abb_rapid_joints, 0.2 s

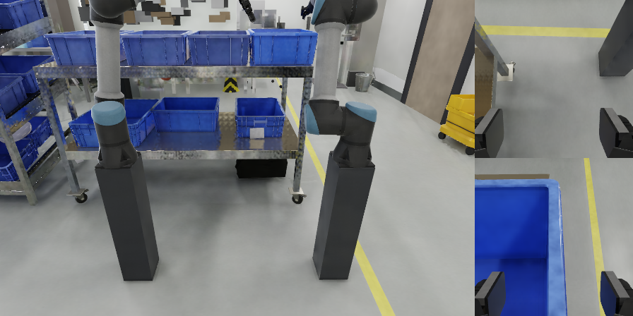R joints -189 -69 68 -147 -83 -5, 822 -442 744, 85 0 -53, 0 -100 0, 59. L joints -247 -81 64 -100 -100 20, 330 -76 744, 0 -47 -88, -100 0 0, 60. Camera -1045 -3 758, 89 -1 -45, -1 -100 0
T_ROB_R: MoveAbsJ [-188.9,-68.6,67.6,-146.9,-82.5,-4.7], vmax, fine, tool0;
T_ROB_R: g_MoveTo 59.3;
T_ROB_L: MoveAbsJ [-247.5,-80.6,64.1,-99.5,-100.4,20.3], vmax, fine, tool0;
T_ROB_L: g_MoveTo 59.6;

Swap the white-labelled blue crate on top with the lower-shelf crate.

T_ROB_R: MoveAbsJ [-189.1,-69.7,68.7,-148.5,-82.2,-4.6], vmax, fine, tool0;
T_ROB_R: g_MoveTo 59.7;
T_ROB_L: g_MoveTo 59.8;
